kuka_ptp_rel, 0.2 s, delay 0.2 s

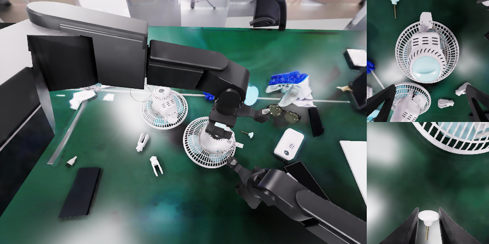R joints 6 38 46 -113 -22 -6 68, 306 -157 52, 14 15 -98, 71 -71 -1, 28. L joints 74 -4 -104 86 66 -22 -73, 467 -77 201, 3 -1 -100, -94 33 -3, 99. Torso joints 20. Base. Camera 215 28 633, 51 2 -86, 1 -100 -1

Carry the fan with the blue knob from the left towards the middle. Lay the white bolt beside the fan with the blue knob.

R: PTP_REL {A1 -0.07, A2 -1.07, A3 0.71, A4 3.46, A5 0.55, A6 0.20, A7 -1.99}
R: GRIP(0.0)
L: PTP_REL {A1 0.05, A2 -3.73, A3 -1.28, A4 3.90, A5 -2.40, A6 -3.63, A7 1.60}
L: GRIP(100.0)
